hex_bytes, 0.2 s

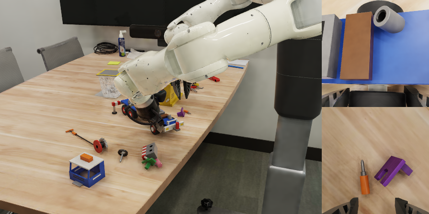R 86 459 1238, 10 96 -25, -87 -4 -48, 26. L -24 500 1029, 26 86 44, 58 23 -78, 46. Camera 529, 0 38 93, 100 1 0

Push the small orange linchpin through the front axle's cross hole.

7D07D87E787A7F1746B588008008008008008009FF
